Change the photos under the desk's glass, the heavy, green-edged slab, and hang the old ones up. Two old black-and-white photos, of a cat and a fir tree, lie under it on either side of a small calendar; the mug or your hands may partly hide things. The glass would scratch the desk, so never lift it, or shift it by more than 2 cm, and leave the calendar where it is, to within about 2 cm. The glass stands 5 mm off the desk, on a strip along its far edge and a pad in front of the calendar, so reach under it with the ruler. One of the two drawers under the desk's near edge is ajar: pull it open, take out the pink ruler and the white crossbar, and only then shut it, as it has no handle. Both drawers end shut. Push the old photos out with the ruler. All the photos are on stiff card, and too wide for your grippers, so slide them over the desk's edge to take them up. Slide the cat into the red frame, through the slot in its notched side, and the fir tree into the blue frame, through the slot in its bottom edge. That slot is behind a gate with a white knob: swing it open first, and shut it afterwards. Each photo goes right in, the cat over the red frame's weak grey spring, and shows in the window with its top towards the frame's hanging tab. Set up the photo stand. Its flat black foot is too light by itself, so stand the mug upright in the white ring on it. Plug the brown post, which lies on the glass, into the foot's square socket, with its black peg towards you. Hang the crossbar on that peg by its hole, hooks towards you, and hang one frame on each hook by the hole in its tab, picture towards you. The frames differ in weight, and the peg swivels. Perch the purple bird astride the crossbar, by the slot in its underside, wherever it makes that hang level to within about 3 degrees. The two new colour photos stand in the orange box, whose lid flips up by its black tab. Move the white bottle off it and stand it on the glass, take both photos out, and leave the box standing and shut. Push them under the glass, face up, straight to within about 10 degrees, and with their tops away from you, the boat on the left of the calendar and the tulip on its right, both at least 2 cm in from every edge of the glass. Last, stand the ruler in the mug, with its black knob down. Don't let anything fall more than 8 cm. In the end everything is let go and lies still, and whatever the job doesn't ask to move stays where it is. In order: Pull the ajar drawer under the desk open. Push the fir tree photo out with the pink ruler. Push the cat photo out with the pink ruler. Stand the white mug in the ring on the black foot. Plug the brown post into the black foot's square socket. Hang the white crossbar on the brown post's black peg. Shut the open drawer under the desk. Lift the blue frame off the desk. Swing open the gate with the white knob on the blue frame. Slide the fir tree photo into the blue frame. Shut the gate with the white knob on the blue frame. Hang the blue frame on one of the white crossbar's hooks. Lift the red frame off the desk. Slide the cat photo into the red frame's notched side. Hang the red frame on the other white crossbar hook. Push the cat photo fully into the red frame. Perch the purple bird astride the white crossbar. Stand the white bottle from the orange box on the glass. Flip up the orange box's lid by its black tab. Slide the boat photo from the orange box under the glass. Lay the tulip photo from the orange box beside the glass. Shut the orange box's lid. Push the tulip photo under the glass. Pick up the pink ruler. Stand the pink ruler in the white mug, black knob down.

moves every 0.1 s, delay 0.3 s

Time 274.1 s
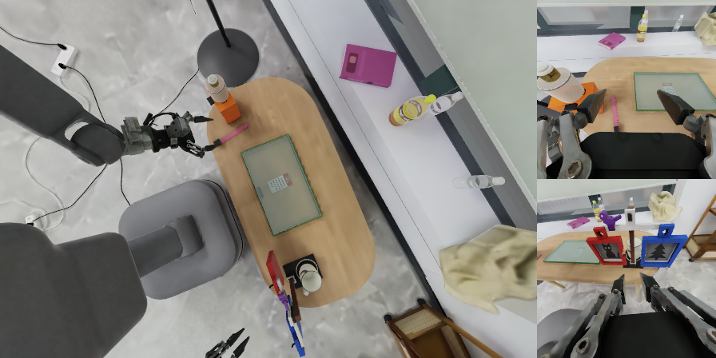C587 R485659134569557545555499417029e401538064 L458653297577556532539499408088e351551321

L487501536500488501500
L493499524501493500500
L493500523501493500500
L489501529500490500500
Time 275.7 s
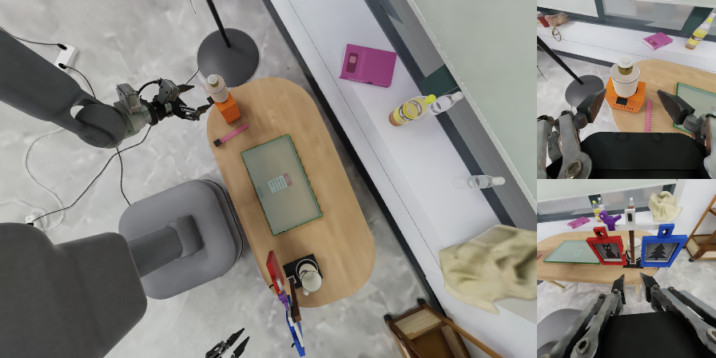C587 R485659134569557545555499417029e401538064 L444656329558558557571499430088e352544322

L502498502
L502498501
L502498501
L502498501
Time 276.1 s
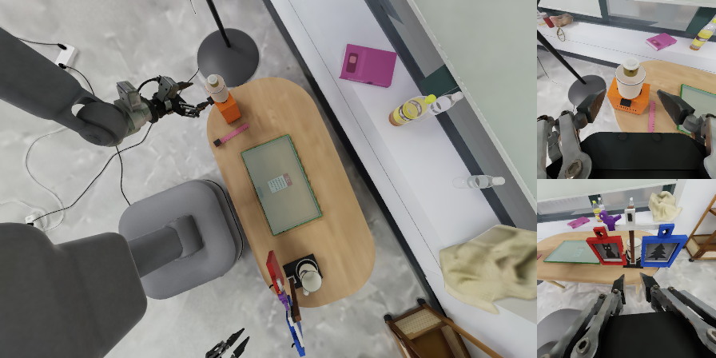C587 R485659134569557545555499417029e401538064 L443655331557558559572500431088e352544322

L502498501
L502498501
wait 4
L506508508
L512515515
L509512514
L508509512
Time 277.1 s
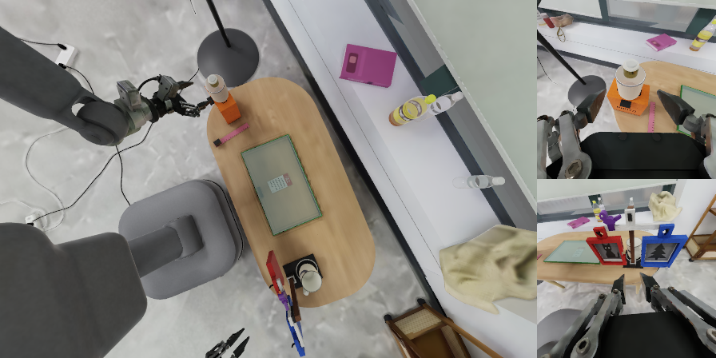C587 R485659134569557545555499417029e401538064 L444655331557557559572499431088e352544322

L509511510
L509510511
L504506507
L503505506
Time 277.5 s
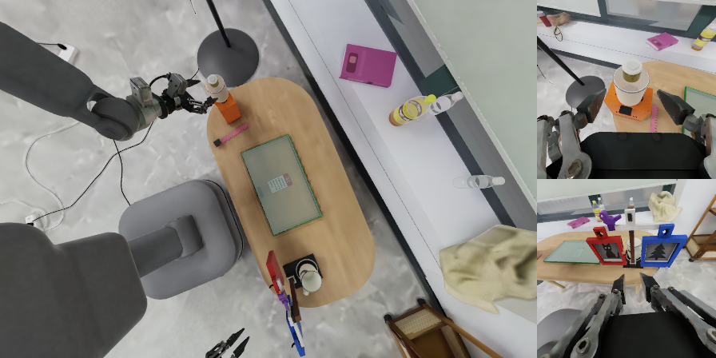C587 R485659134569557545555499417029e401538064 L448660336557557559572499431088e352549321

L504506504
L505506505
L504506505
L504505505
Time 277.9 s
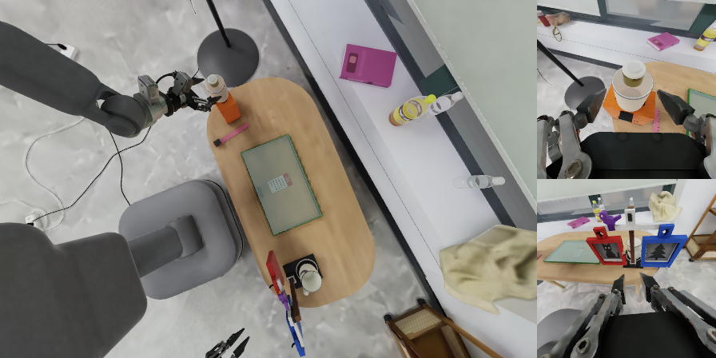C587 R485659134569557545555499417029e401538064 L451662339557557559572499431088e352552321

L504505505
L503504503
L501503502e496506497
L500502500e496504497
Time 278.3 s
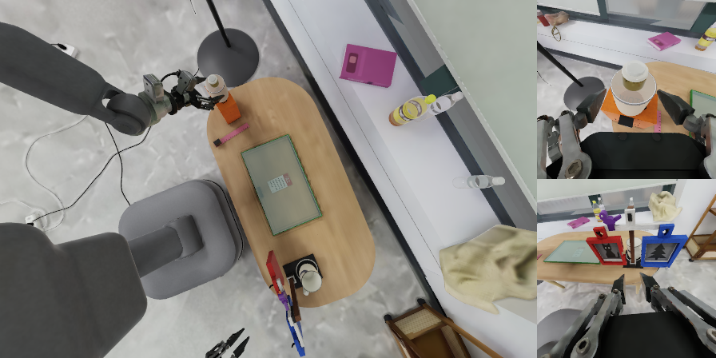C587 R485659134569557545555499417029e401538064 L452664341557557559572499431088e352554320

L498503499
L498503499
L498503499
L498502499
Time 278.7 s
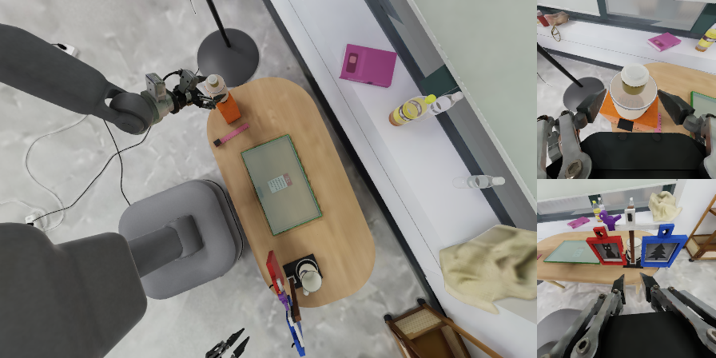C587 R485659134569557545555499417029e401538064 L453664342557557559572499431088e351556319

L498502499
L499502499
L499502499
L499502499
L499502499
L499502499
L499502500
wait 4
L499500500499499501460
L499500500499499500460
L501498500500500499460
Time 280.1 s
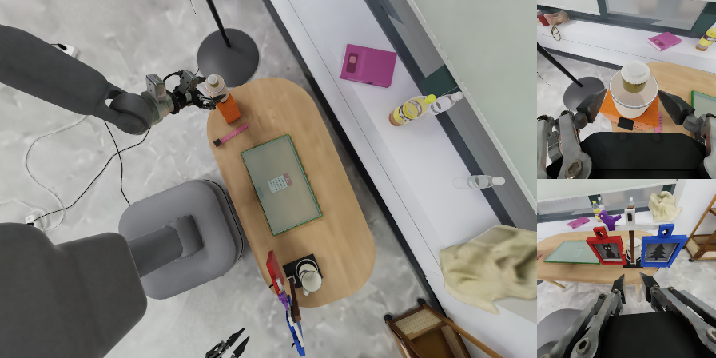C587 R485659134569557545555499417029e401538064 L453665342557557559573499431088e351556319

L501498500500501500460
L501499500500500500460
L501498500500500500460
L501498500
